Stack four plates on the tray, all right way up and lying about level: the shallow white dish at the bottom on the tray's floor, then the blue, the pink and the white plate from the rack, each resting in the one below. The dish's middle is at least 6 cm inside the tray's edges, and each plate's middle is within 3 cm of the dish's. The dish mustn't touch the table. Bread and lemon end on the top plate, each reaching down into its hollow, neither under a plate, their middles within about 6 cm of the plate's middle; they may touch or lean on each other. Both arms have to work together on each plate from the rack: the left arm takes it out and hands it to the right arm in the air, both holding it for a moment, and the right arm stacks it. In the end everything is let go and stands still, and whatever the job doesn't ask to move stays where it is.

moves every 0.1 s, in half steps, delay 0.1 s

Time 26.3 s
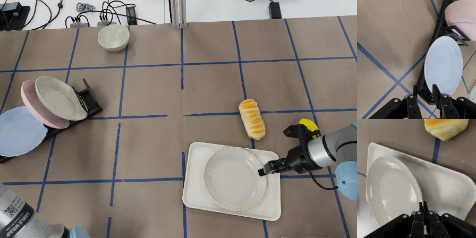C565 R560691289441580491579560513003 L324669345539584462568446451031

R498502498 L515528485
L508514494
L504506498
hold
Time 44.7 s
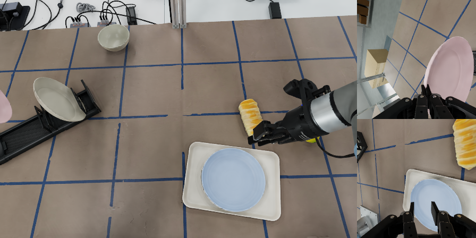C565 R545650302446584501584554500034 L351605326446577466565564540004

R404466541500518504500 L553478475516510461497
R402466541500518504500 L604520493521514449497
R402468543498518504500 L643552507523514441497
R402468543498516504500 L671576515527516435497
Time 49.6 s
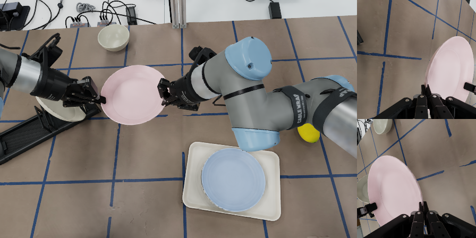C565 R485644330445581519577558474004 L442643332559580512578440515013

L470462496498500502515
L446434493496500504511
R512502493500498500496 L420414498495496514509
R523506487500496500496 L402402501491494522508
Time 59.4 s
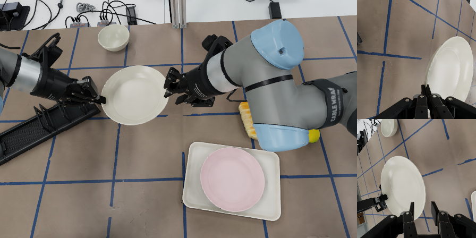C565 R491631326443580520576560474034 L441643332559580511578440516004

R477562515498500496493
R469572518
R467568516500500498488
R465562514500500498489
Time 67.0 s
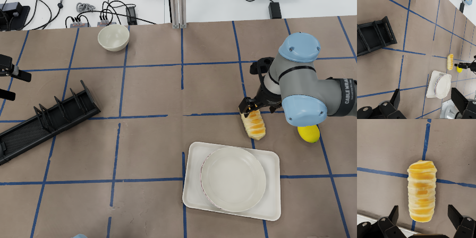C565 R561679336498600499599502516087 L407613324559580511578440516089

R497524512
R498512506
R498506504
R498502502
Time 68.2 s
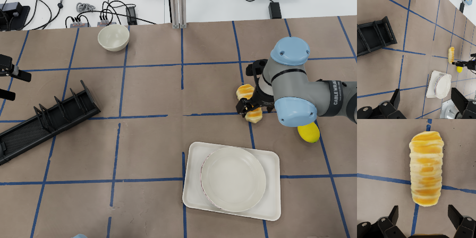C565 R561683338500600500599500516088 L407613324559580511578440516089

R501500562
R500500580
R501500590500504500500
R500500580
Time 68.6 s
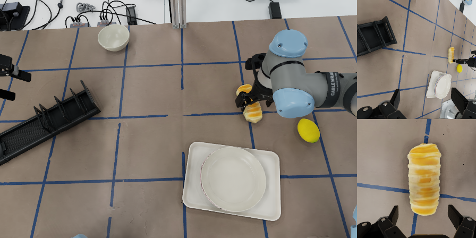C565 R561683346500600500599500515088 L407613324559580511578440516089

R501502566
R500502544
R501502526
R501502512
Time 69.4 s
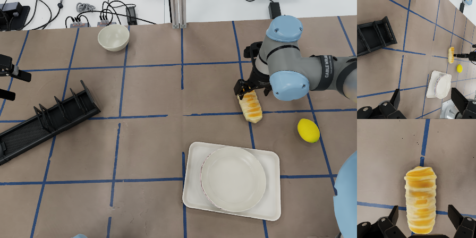C565 R561683355500600500599500514088 L407613324559580511578440516089

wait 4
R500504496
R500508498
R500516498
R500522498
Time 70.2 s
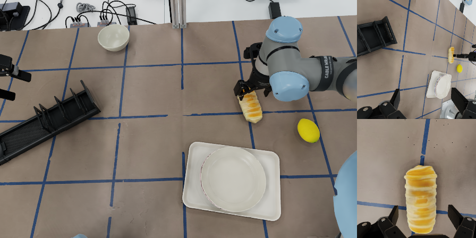C565 R561684354500600500599500514088 L407613324559580511578440516089

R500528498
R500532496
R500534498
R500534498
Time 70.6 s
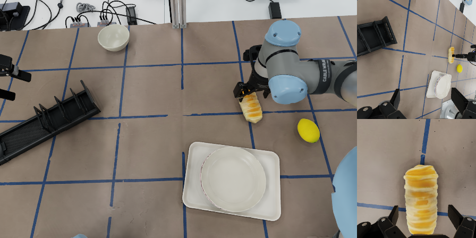C565 R561686354500600500599500514088 L407613324559580511578440516089

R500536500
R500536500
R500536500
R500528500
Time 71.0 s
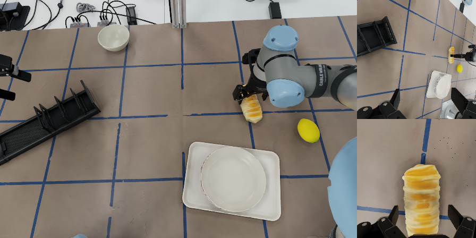C565 R561690354500600500599500514088 L407613324559580511578440516089

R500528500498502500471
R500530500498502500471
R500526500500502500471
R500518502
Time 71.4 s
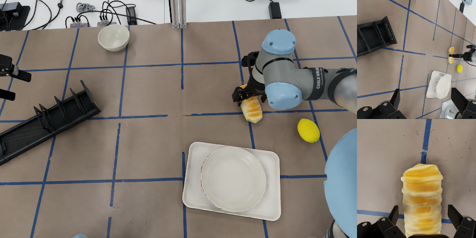C565 R561693354500600500599500514080 L407613324559580511578440516089

R500510502500500500460
R500506500500500500460
R500504500500500500460
R500502500500500500460
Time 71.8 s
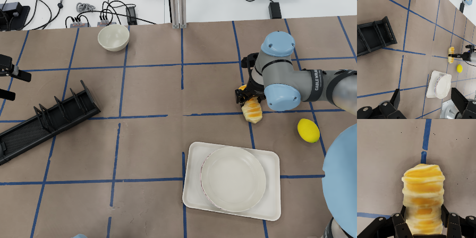C565 R561695354500600500599500513059 L407613324559580511578440516089

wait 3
R500490500
R500478500
R500442500
R500406502
R496372494
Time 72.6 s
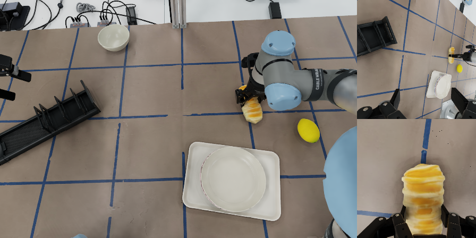C565 R561693353500600500599500513059 L407613324559580511578440516089

R491352484
R480356459
R469366436
R453396398
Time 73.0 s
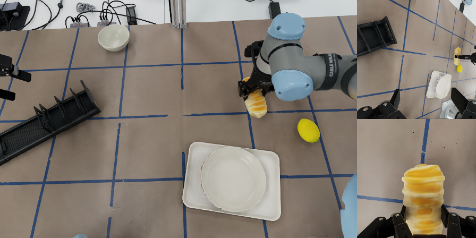C565 R560677351500600500599500513059 L407613324559580511578440516089

R441422369
R429450339
R420470318
R416484306
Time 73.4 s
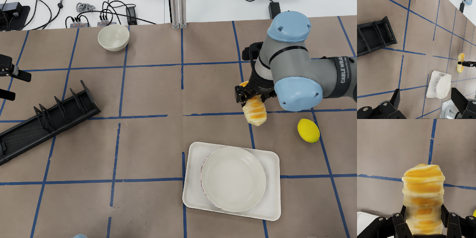C565 R553667337500600500599500513059 L407613324559580511578440516089

R411492298
R411496296
R411500296
R418512310
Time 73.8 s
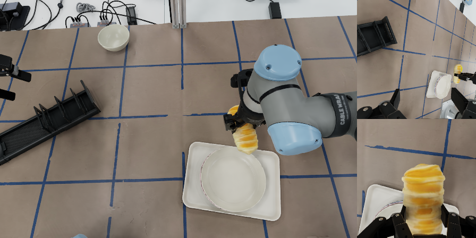C565 R542666313500600500599500513059 L407613324559580511578440516089

R425524324
R438548355
R450570380
R466592416
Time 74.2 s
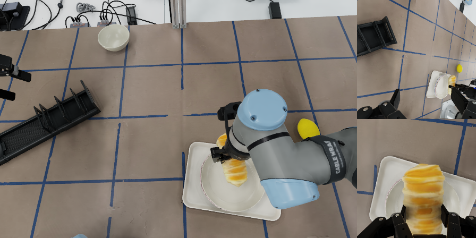C565 R532670290500600500599500513059 L407613324559580511578440516089

R477610443
R486604467
R493594482
R495568490
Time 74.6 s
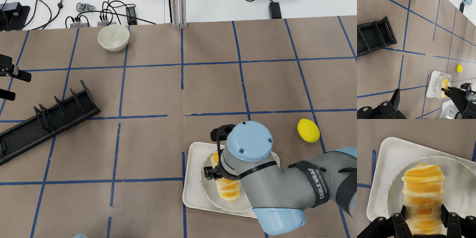C565 R530682284500600500599500513059 L407613324559580511578440516089

R498546496
R500528498
R500516500
R500508500
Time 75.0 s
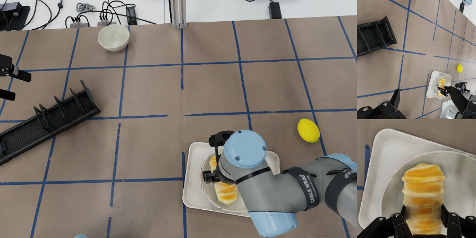C565 R529687283500600500599500513059 L407613324559580511578440516089

hold
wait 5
R500494500
R500490500
R502462500498500500519
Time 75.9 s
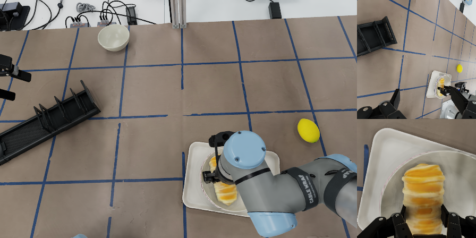C565 R529688283500600500599500513059 L407613324559580511578440516089

R504432502500500500519
R517402513500500500520
R531380520500500502520
R558384535500500502515
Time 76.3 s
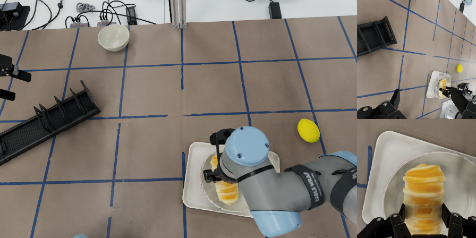C565 R530682283500600500599500513071 L407613324559580511578440516089

R583394546
R613422560
R638446573502498500500
R659468584
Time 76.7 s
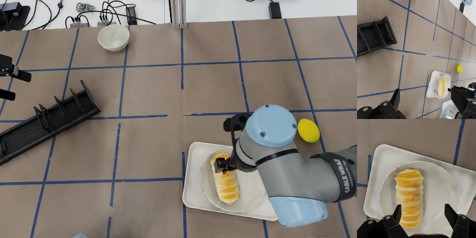C565 R539670288500600499599500513079 L407613324559580511578440516089

R673484593
R683492597502498500505
R687498598500498500505
R692502600500498500507
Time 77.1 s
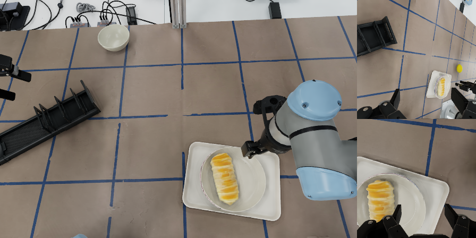C565 R562667300500600500599500514079 L407613324559580511578440516089

R692504600500498500507
R690506600
R687508598
R669520589
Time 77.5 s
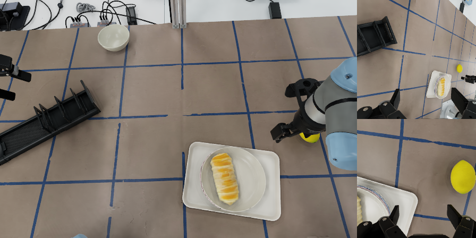C565 R581668311500600499599500515086 L407613324559580511578440516089

R652532580
R620546564
R593556549
R562554533
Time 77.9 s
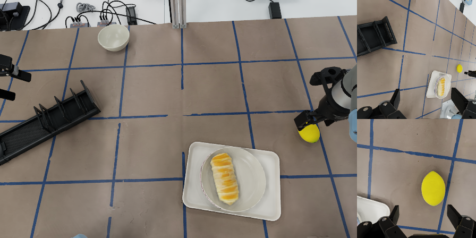C565 R600671320500600499599500515086 L407613324559580511578440516089

R537548520
R521534511
R510520505
R504512502
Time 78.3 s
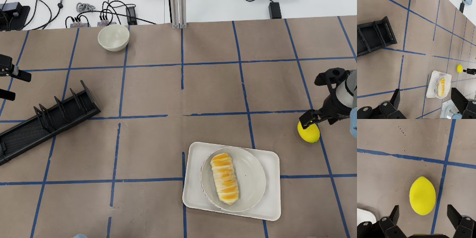C565 R605677324500600500599500515086 L407613324559580511578440516089

R502506502
hold
hold
hold
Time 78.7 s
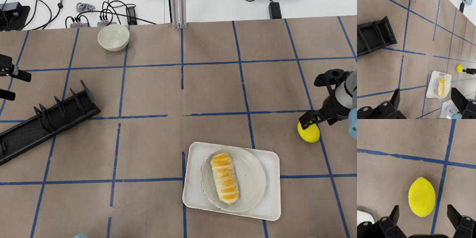C565 R606678324500600500599500515086 L407613324559580511578440516089

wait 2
R500502500
R500506502500498500500
R500514502
R500522502
R500528504500496500500
R500530502
R500532502
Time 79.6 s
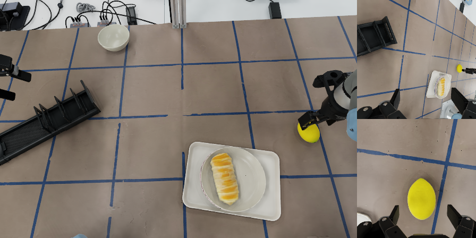C565 R606681324500600500599500516086 L407613324559580511578440516089

R500532502
R500534502
R498528502
R498528500
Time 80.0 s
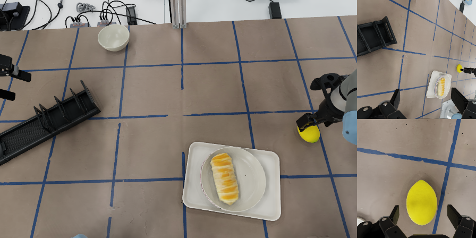C565 R606685324500600500599500517086 L407613324559580511578440516089

R498530500
R498530500
R498532500
R498528500
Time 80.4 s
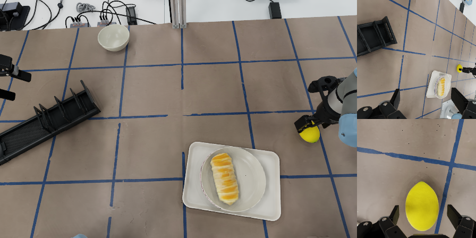C565 R606688325500600500599500517086 L407613324559580511578440516089

R498522500500500500461
R498518500500500500461
R498512500500500500460
R498506500
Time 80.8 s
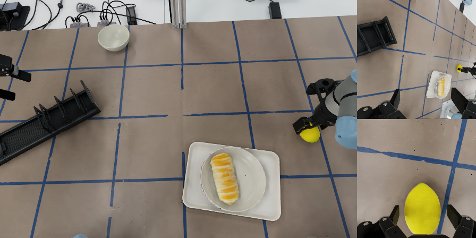C565 R606691325500600500599500517071 L407613324559580511578440516089

R498502500500500500460
R498500498500500500460
R498500498500500500460
R498500498500500500460
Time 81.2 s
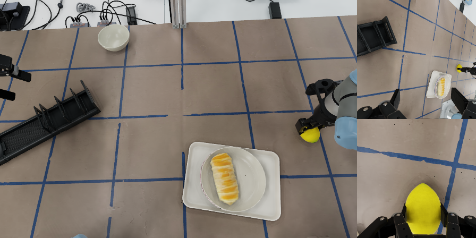C565 R606691325500600500599500517057 L407613324559580511578440516089

R500498500
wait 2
R500486500
R500476500
R502442502
R502410504
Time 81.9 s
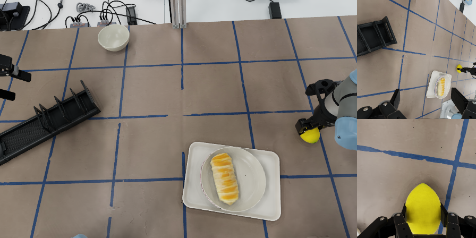C565 R606690324500600500599500517057 L407613324559580511578440516089

R496380498
R488358495
R467360480
R448368467
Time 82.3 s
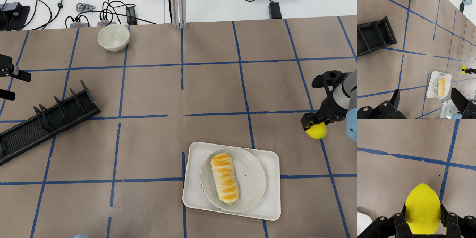C565 R605678324500600500599500517057 L407613324559580511578440516089

R417394448
R394418431500502500490
R365446413
R346470398
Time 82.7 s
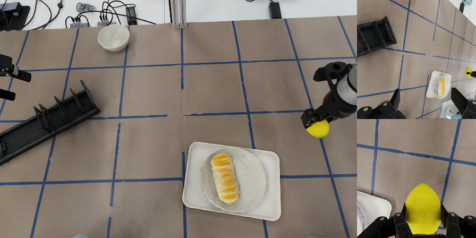C565 R596664318500600500599500517057 L407613324559580511578440516089

R332484389500504500490
R326494383
R324500383
R326504383500504500490
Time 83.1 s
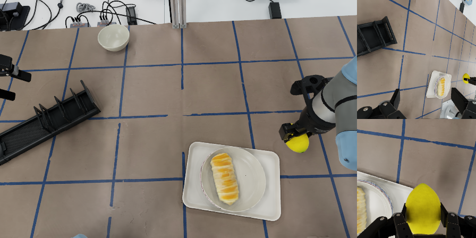C565 R574662304500600500599500516057 L407613324559580511578440516089

R340518392
R355530401
R382556418
R404574435
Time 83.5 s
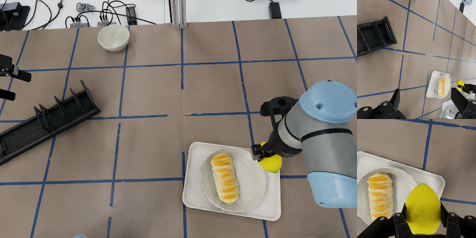C565 R557663293499600499599501514057 L407613324559580511578440516089

R434596455
R458612470
R477604483
R487590491
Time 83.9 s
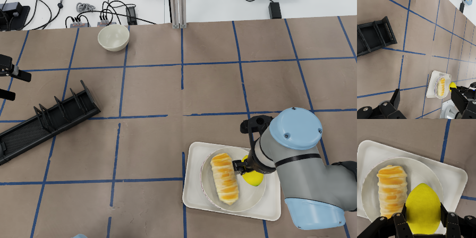C565 R547675286499600500599501514057 L407613324559580511578440516089

R494566496
R498546498
R500528500
R500516500
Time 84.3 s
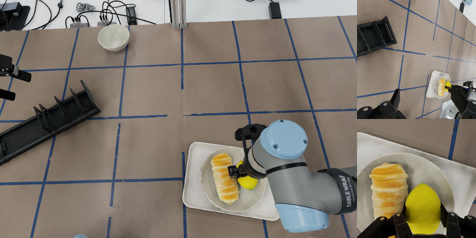C565 R546683285499600500599501514057 L407613324559580511578440516089

R500508500
R500504502
hold
hold
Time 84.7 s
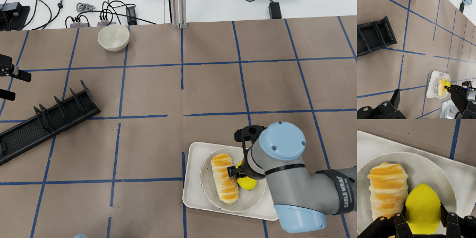C565 R546684285500600500599501514057 L407613324559580511578440516089

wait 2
R502498500
R500496500
R500494500
R500470500500502500514
R500448500502502500511
R500404502502502500517
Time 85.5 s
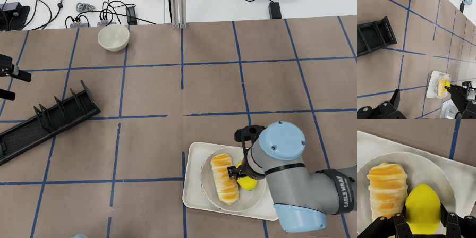C565 R546683285500600499599500514057 L407613324559580511578440516089

R500370500502500500517
R500340500500500500520
R500322498500500500512
R500326498500500500513
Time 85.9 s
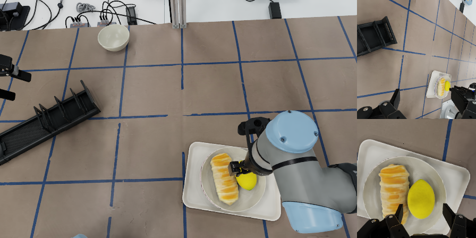C565 R546670286500600500599500513073 L407613324559580511578440516089

R500336496500500500512
R500370496500500500508
R500398496500500500508
R500434498
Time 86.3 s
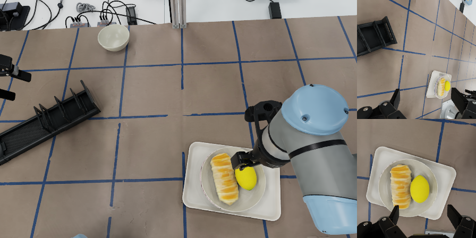C565 R546651286500600500599500513086 L407613324559580511578440516089

R500460498
R500478498
R500488498
R500494498
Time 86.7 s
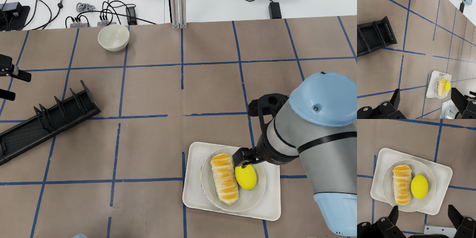C565 R546645286500600500599500513088 L407613324559580511578440516089

R500496500
hold
hold
hold
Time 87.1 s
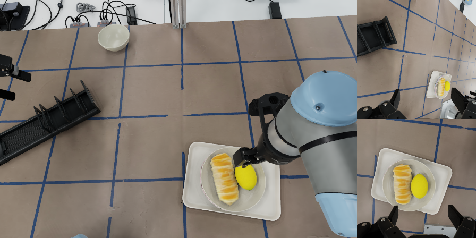C565 R546644286500600500599500513088 L407613324559580511578440516089

hold
hold
hold
hold
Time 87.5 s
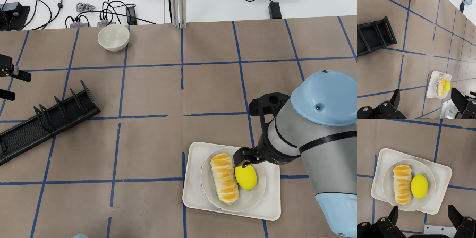C565 R546644286500600500599500513088 L407613324559580511578440516089

hold
hold
hold
hold
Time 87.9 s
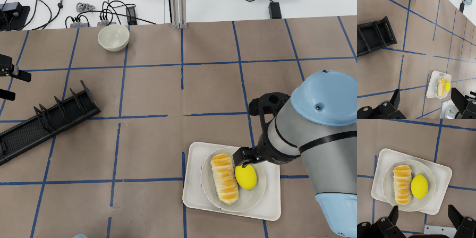C565 R546644286500600500599500513088 L407613324559580511578440516089

hold
hold
hold
hold
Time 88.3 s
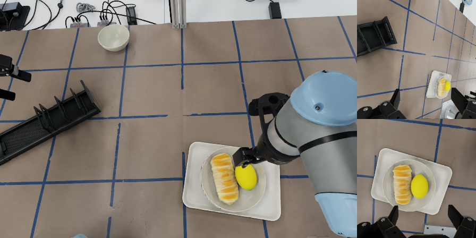C565 R546644286500600500599500513088 L407613324559580511578440516089

done
